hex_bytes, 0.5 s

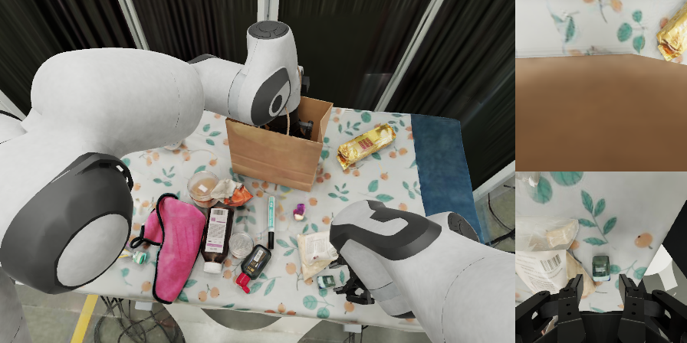R 179 804 153, -38 93 -1, 10 3 -99, 42. L 69 742 459, 15 98 -9, 94 -17 -30, 59. Camera 866, 0 89 46, 100 0 0

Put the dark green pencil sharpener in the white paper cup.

7F68048F87FF7F28008027FE80D7778188027F1221
